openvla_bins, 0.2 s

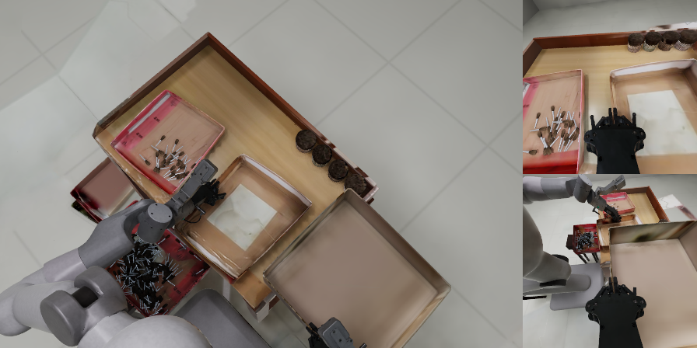R 110 333 1084, -52 -32 79, 73 -64 22, 3. L -127 27 1374, 47 -35 81, 76 63 -16, 3. Camera 1351, 0 -33 -95

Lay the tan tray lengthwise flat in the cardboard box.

128 128 128 128 128 128 0 130 123 120 128 128 133 0
